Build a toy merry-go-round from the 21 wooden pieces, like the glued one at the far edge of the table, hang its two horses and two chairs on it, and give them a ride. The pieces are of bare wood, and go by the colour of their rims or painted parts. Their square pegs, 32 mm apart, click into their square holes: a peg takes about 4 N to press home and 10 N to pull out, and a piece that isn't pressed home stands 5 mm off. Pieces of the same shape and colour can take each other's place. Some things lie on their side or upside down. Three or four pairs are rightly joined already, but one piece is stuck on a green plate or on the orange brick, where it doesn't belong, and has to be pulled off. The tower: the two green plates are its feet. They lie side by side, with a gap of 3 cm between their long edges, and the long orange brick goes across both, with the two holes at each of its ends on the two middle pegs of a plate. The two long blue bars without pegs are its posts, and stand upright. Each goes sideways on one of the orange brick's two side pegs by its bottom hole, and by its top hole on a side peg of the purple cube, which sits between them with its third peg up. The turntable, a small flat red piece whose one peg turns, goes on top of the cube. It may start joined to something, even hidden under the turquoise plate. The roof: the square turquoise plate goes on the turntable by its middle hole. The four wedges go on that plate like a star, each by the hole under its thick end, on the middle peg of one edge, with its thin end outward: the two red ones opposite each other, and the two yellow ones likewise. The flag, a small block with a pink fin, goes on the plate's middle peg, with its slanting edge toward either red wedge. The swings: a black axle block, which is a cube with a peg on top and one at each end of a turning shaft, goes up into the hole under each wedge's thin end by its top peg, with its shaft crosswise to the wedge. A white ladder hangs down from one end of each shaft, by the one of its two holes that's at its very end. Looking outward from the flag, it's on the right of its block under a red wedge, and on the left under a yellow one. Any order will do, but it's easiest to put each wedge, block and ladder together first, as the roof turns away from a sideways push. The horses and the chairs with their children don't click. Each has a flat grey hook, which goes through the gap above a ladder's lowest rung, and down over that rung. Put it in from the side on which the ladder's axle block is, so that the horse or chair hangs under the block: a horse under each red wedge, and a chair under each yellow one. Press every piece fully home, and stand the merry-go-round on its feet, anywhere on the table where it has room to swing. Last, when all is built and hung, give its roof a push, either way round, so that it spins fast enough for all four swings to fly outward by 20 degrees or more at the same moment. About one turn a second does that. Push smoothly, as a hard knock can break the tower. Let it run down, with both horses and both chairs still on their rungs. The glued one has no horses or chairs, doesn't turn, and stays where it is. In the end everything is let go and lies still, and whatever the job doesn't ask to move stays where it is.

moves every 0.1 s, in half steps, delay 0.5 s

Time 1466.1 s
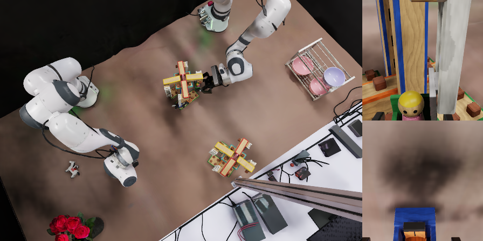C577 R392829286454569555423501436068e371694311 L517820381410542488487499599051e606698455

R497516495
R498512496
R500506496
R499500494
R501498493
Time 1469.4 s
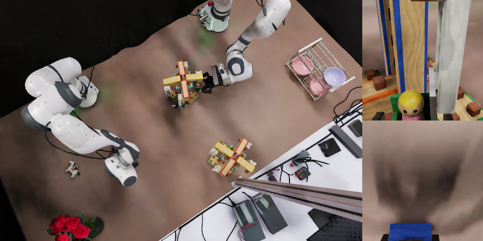C577 R391832285454570554424500435035e372695310 L517820381410542488487499599051e606698455

R508430498489506496490
R521424498480510492490
R530422501470514490490
R544428503463518489490
R555436504455520487490
R566444503451522487490
R574448501446522487490
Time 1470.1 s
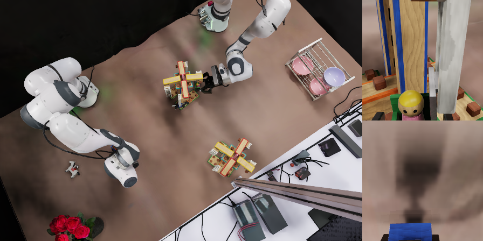C577 R393828284454571554424500435035e372693312 L517820381410542488487499599051e606698455

R579452501445522485490
R580454498445522485490
R579458496445524485490
R576460491445524485490
R573466486444522486490
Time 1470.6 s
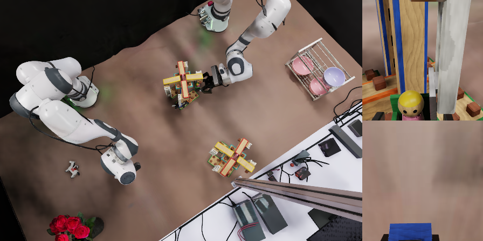C577 R404818279463584541418492443035e368684320 L517820381410542488487499599051e606698455

R572470482444520486490
R574476483445520487490
R576482482445520487490
R578488481444520486490
R579494479445520485490
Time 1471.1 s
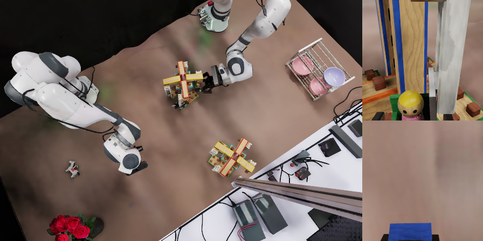C577 R422812277476596517410485458035e367677330 L517820381410542488487499599051e606698455

R581504478446518482490
R585514478448518481490
R589526476448518481490
R595532475449518483490
R600536472449518483490
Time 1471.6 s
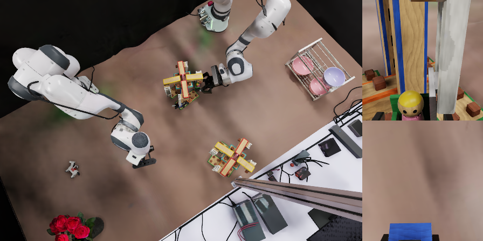C577 R439810272484598488405481476035e370676336 L517820381410542488487499599051e606698455

R606538470449516483490
R603540469451516482490
R597540470451516482490
R584542471454514485490
R572540473457512486490
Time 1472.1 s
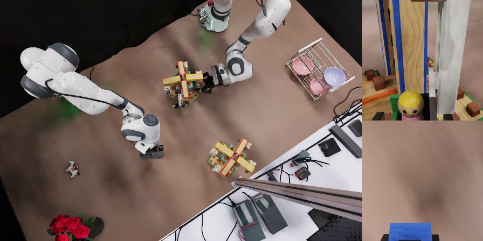C577 R451812269488591461402484492035e377678338 L517820381410542488487499599051e606698455

R552528479468508489490
R538528483476504492490
R528524484483500493490
R521520485485500492490
R514512488487498493490
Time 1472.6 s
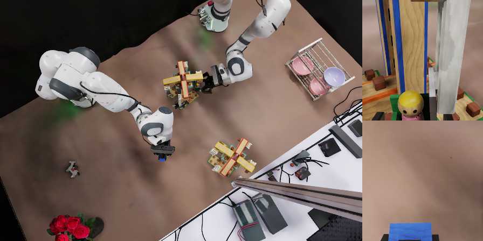C577 R468821265489576436401493509035e394691342 L517820381410542488487499599051e606698455

R513510494491498496490
R513508498491496496490
R513508498494496496490
R513506498494496496490
R513508498494496496490
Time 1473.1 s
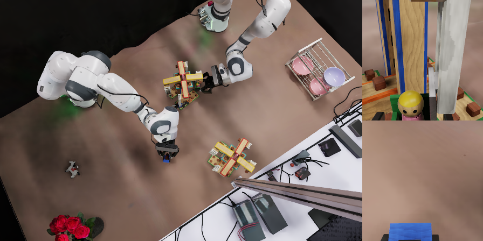C577 R473828263488569428401497514035e402699344 L517820381410542488487499599051e606698455

R513508498493496495490
R511508499493496495490
R511506499494496496490
R511502499496496496490
R511502499496496496490
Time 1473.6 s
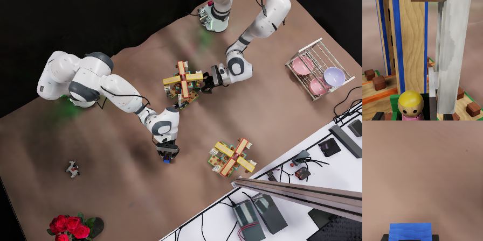C577 R473831263488568428401497514035e404702343 L517820381410542488487499599051e606698455

R511502499496496496490
R511502499496496496490
R511502499496496496490
R509502500496496496490
R507502501
R505502502
R504504503
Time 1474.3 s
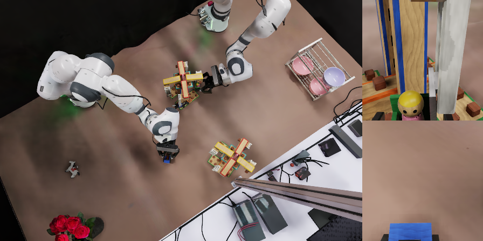C577 R473832263488567427401497514035e405703344 L517820381410542488487499599051e606698455

R502504504
R499504503
R499504503
R499504503502500499517 L514492502
R499504503502500499517 L529486504
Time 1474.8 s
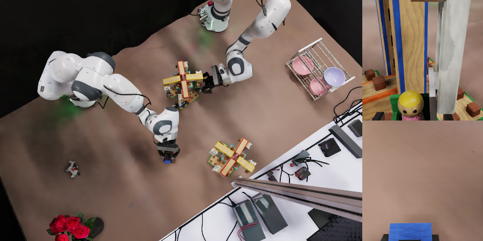C577 R474832262490565425401499513035e406704345 L517820381410542488487499599051e606698455

R499504503503500501517 L547478505
R497502504503500501512 L560472508
R497484513 L559470511505500497500
R501468524 L551472517510502497500
R503456537 L540472522515504495500e493468530
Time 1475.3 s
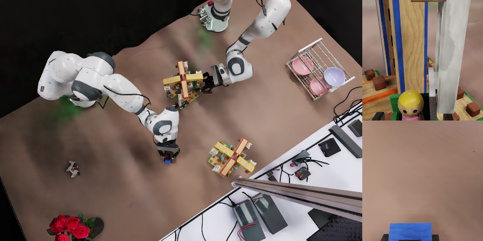C577 R475832262490566425401500512037e406704345 L518819381410542489487499599051e606698456

R502444548 L530472525517504494500
R496442545501498502500 L529468526521504492500
R486446538504494503500 L528462529522504491500
R477456530511482504500 L528456533525504487489
R475464521515470504500 L530450537529504486489
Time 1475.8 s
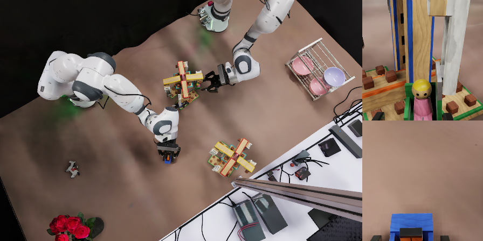C577 R475833264492567426401500511051e406704345 L527815381410542489486496599051e605693460

R475468517521458505500 L531446540531502482489
R471468510523454506500 L532442542532502479500
R473466509524452508517 L531438545533502477500
R476464510522450509517 L530434547532500475500
R479464511521450510517 L531430549533498472500
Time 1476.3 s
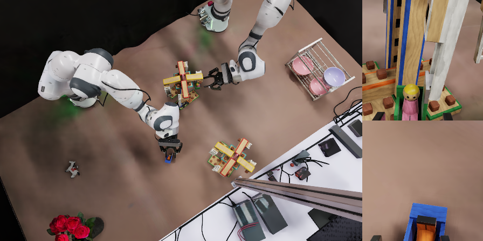C577 R479829269497568426400501505051e404700347 L531808384412547498488482598046e600686464

R482464513519450511500 L532428551534498470500
R484466513517450512500 L533426553535496467500
R487466513517450512500 L533424553534494465500
R488468513512462510500 L528444538524494472500
R489468514513464509500 L527442536521494470500
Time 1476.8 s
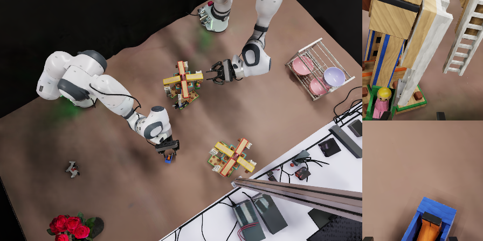C577 R479829271516578439403501476066e398695341 L535795390417555510486463592040e588676472

R490468516513464509500 L528440538522492469500
R490468516511470508500 L524452530518494473500
R488468513512466510500 L526442530519490470500
R487466513513462512500 L528432529519488466500
R487468513510468511500 L524444521515490472500
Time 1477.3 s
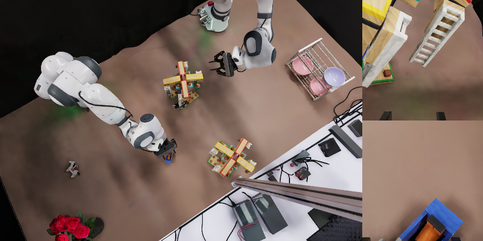C577 R478828271527585455414500449068e392693334 L538781399428566521476447581040e571667482

R483468511509466513500 L523434520513488469500
R480470510508464516500 L520428521513486464500
R482474513508470516500 L519440515510488470500
R485476514509466518500 L511430508509486469500
R486482516510460520500 L502424504509482464500e445510538
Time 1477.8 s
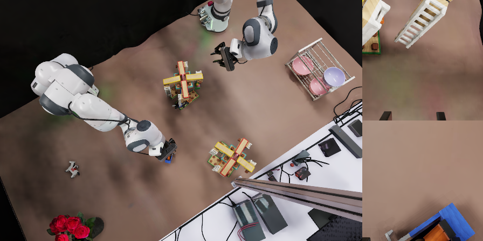C577 R479827272532589468428501431068e386692325 L540770406438574527461441571040e557664491

R488488517510466515500 L502438499508486471500
R493490517511464517500 L482440487506484468500
R496494513511460517500 L468442476506480468500
R499496512510466515500 L474456475504484476500
R505492511511462517500 L464464464502482472500
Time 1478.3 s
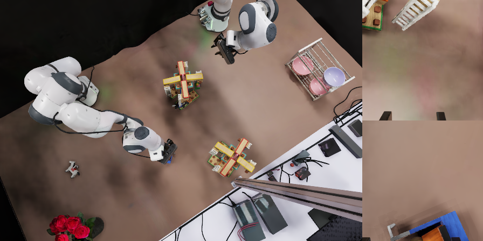C577 R478824272531593478443500418068e376692316 L541758410450582530444444561040e543665499

R506490508512458519500 L457472454501478470500
R505488511513450521500 L445480443499474467500
R508486512513448521500 L439484432497470463500
R508486512511446521500 L439492423493468463500
R506488513512446523500 L443496417489466465500
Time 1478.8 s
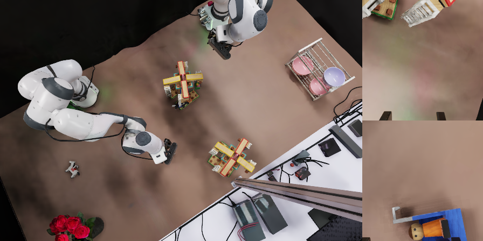C577 R476823273526596487460498408068e370693311 L535748410462588529428453551040e536667504

R507486514510444524500 L447500412487464469500e488506468
R508484516510444524500 L449500411485462470500e487508466
R509484518507444523500 L448502410482460473500
R509484518507444523500 L444500410479460477500
R509484518504446522500 L446500411479460479500
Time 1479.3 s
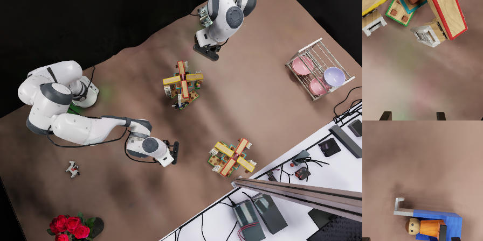C577 R475822272516599494486496401068e369696307 L522745404476594526412468536040e531668504

R509484513502450521500 L455498415479464479500
R508484512502458517500 L470496426480470483500
R505486506497456517500 L477492431480476487500
R502486504497456517500 L479490436482480491500
R500488504497460517500 L482486442484484495500
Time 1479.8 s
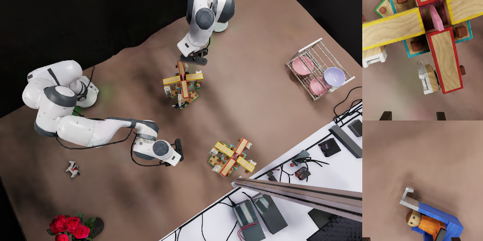C577 R475821271501600497522497402068e373701306 L507748392491598515401489510040e526671501

R500486504496456518500 L479486445484486499500
R501484502494454519500 L480484447485488501500
R501486502495460516500 L482482451486492503500
R501484502493458517500 L487482455488496504500
R498484501489452519500 L491480460489498505500
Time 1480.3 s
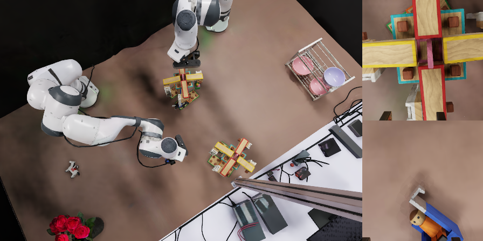C577 R475820272492600494545499411068e377703307 L500751385500600507400501492040e519675499

R497484499487446520500 L492480462492500506500e505498484
R496482500486444521500 L493478463490500507500
R494480501484444521500 L493478463490502507500
R489480501483444520500 L492480470493502508500
R486478503481442521500 L493486481496502506500
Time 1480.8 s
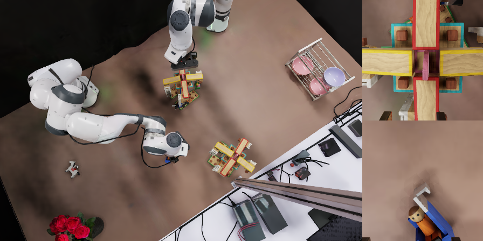C577 R476820271487598487564498423068e380704309 L498752383504600504401504485040e515677498

R483476502480442519500 L494492492
R483472502479444515500 L495498498
R480466501478444513500 L497500504
R478462500479452513500 L497502504
R474460502481458512500 L500500504
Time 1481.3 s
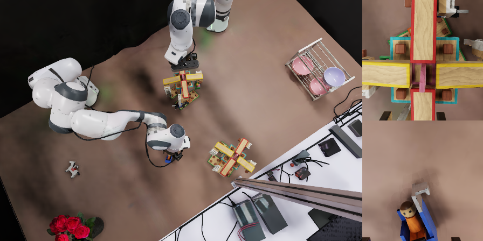C577 R477820269485595472584498446068e382704311 L498750379502600500401502484040e515678497

R475462504485466510500
R477462503487472509500
R478466504490480507500
R479466504493486508500 L500502504
R481468503495490507500 L500504504
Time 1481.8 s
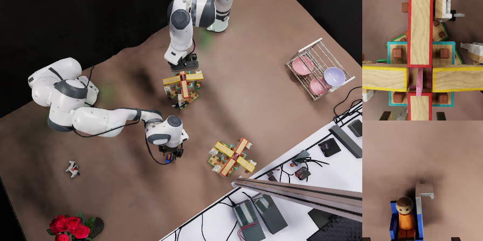C577 R478821268491590458596498474068e382702312 L498749378502600499401501485040e515678497

R481468503495490507500 L502504504
R481468503495492507500 L502504504
R483470502496494504500
R487476502496496504500
R491484500
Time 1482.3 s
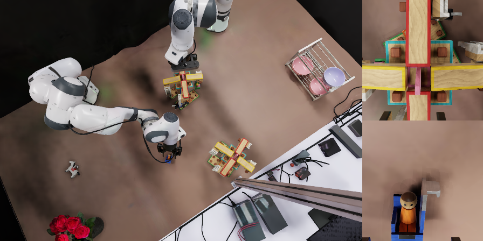C577 R478820268494588453599498484068e381699314 L497748378500600500401500485040e516677496

R494496501
R498504501
R501508502 L504498498
R503508501
R505506502
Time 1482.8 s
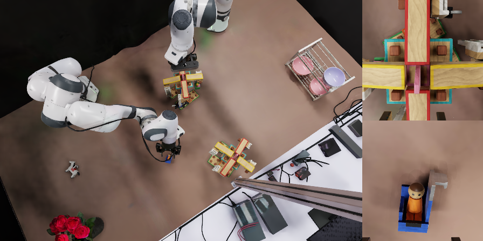C577 R476817268494587451599500488068e380696315 L497749378500600500401500486040e516677497

R505506502
R505506502
R505506502
R505506502
R505506502
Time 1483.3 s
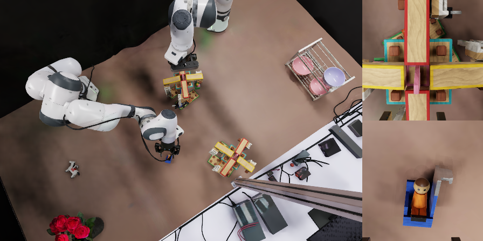C577 R475816268494586450599501489068e380694316 L497749378500600500401500486040e516677497

R505506502
R505506502
R506504499
R504502500
hold
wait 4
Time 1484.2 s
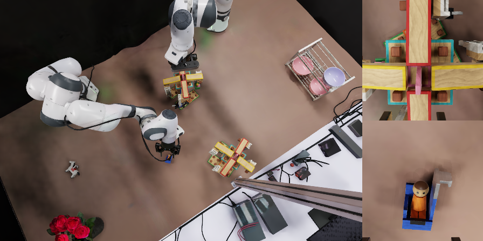C577 R475816269493587451599501488068e380695316 L498749378500600500401500485040e516677497

R502508499500504500500 L501510493
R504518500498510501500 L503520483
R506532495497516499500 L503540479500498500500
R506544490497522499500 L504556471
R504550482496522497500 L504568476
R502550477496522497500 L502572481500496500500
R503538479496516497500 L500556487
R500532478496512497500 L496550488
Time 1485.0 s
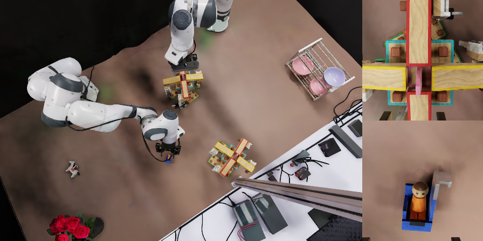C577 R475817268492587451599502486068e381696316 L498750378500600500401500485040e516677496

R500528478496508497500 L493542490
R499524476496506497500 L492540488
R499518480494504496500 L493534490
R502518481494504496500 L493532490
R503516483494502496500 L493530490
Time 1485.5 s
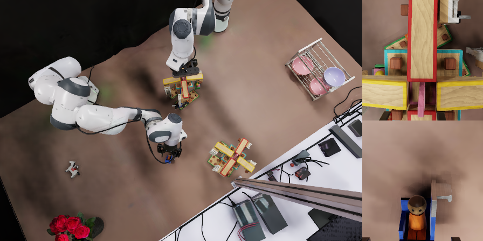C577 R475825267486586452597503477068e385702314 L499759376502600500401502484040e515678494

R504516482494502496500 L492530488
R504516482493502495500 L492530488
R506516481493502495500 L494530487
R506514481493500495500 L495528489
R507512483493500495500 L495526489
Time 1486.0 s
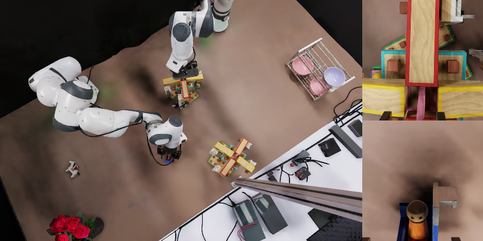C577 R474829265484587453597504475068e386705313 L499762376503600500401503484040e514679494

R510508484493500495500 L493522490
R510504484492500493500 L493518490
R511502486492498493500 L493516490
R509502487492498493500 L492516488
R509502487492498493500 L496514491
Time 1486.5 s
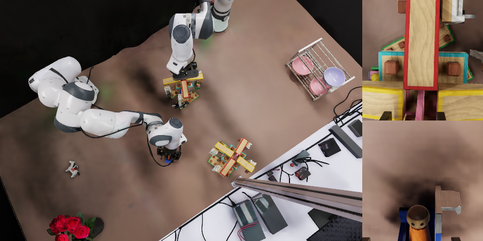C577 R473831264483587453596505474068e387707312 L499765376503600500401503483040e513680493

R507502487493500495500 L498510492
R504502494 L500504496
hold
L498496501
L496498502
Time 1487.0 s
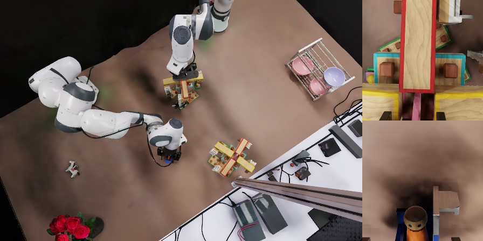C577 R474832263483587453596504474068e387708312 L498766375501600500401501483040e513680493

L496498502
L496498502
L496498502
L496498502
L498498501
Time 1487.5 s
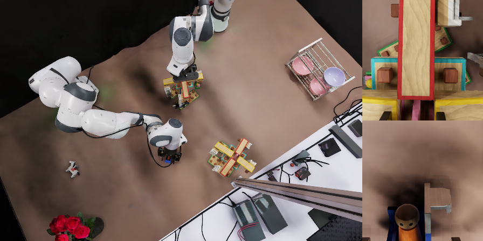C577 R475832262485585450596501474068e388708312 L499768374501600500401501483040e511681492

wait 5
R497498499500500500460 L498498501501500502460
R497498499500500500460 L499498503501500502460
R497498499500500500460 L499498503501500502462
R498498501500500500460 L504500503502500499479
R498498501500500500465 L504500503502500499494
R498500501502500499465 L504500503502500499494
R498500501502500499465 L504500503502500499494
L502500504
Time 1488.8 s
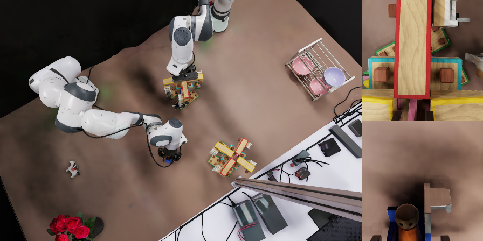C577 R475832262485585450596501474043e388708312 L498768374500600499401500484014e511681492

L502500504
L502500504
L502500504
hold
hold
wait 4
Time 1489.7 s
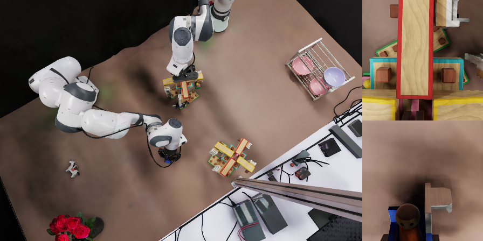C577 R475832261486586450596501474035e387708312 L498768374500600500401500484006e511681492

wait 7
L502500499500496500494
L502500499500492500494
R498480501 L500500500501482502494
R498462501 L500500500500472500494
R500444504504500500490 L500500500500462500494
R501426506508500498490 L499500498500456500494
R504424521516500496490 L499500498500450500494
R502430535522502496490 L498500496498448501494
R504448556530502492490 L497500495498448501494
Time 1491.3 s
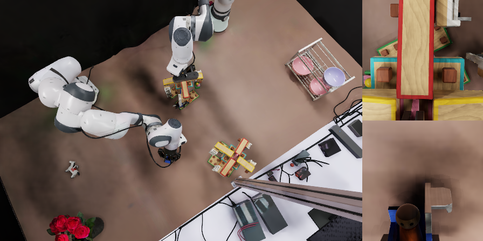C577 R474832262486586451597501474035e387707312 L498768375501600500402501480006e511681492

R504464572535502489490 L498500492497448499494
R508478583540502487490 L498500492497448499494
R510486587542502486490 L497502490496448497494
R511488589544502485490 L497500490495448498494
R513488588543502483490 L499500489495446498494
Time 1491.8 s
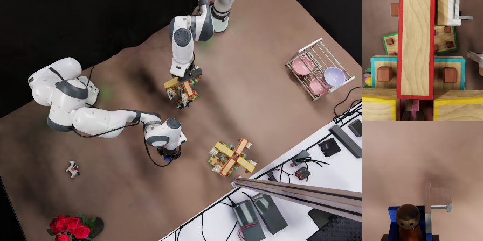C577 R475823266488590459596501473035e382702312 L498768375500600502410501456006e511682492

R514488587543502483490 L499500489495446498494
R517488588543504483490 L499500489495446498494
R520490589543504483490 L499500489496450500494
R522492589545504482490 L499500489496454500495
R526496592547504481490 L499500489496460500494
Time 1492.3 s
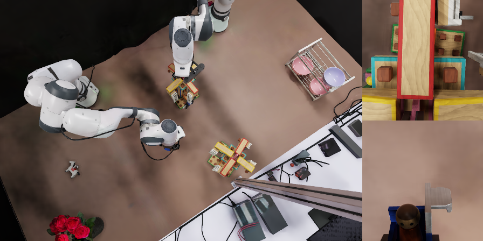C577 R475821283494599484596501472035e375698310 L498768376500600502428502431006e508684492

R530500592550504479490 L499500489496464500495
R533500593552504479490 L499500489496472500494
R535500592552506479490 L499500489496478500494
R536498594552506479490 L499500489496484500494
R536496594554506478490 L499500489496490500494
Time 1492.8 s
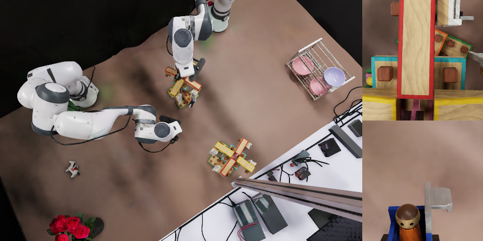C577 R475819298501600507596501470035e369697307 L498768375500600502449502414006e506686493

R537494591552506479490 L499500489496492500494
R536492585550506479490 L499500489496494500494
R536490576546506479490 L499500489496494500494
R535490570542506481490 L499500489495494498494
R534488564540506482490 L499500489495496498494
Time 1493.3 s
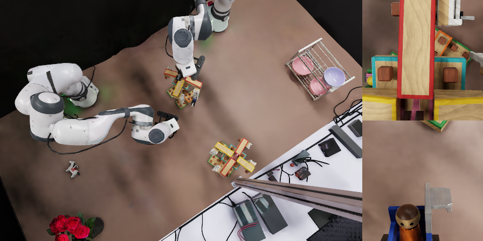C577 R475820318510593536595502469035e363703300 L497768375500600502462502408006e504688493

R532488560538506483490 L499500489
R530488556537508484490 L498500492
R530488555537508484490 L499500494
R529486553535508485490 L499500494
R529486553535506485490 L499500494
